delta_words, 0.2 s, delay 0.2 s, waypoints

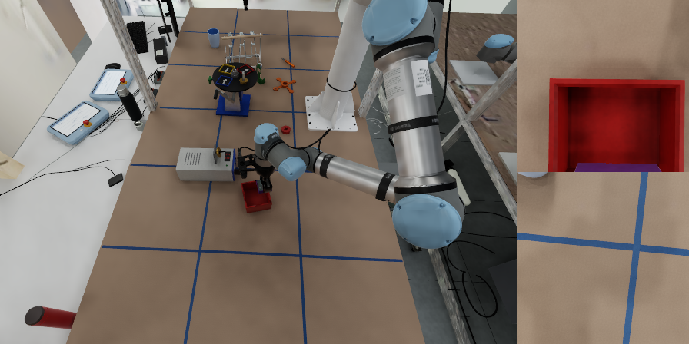R -74 851 1883, 4 100 -2, -7 3 100, 87. L 35 924 552, 0 100 0, -21 0 98, 56. Camera 1048, 1 83 55, 100 -1 0

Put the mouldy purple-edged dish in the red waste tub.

R close 1 L left 22 down 18 near 4 tipaway 0 close 40
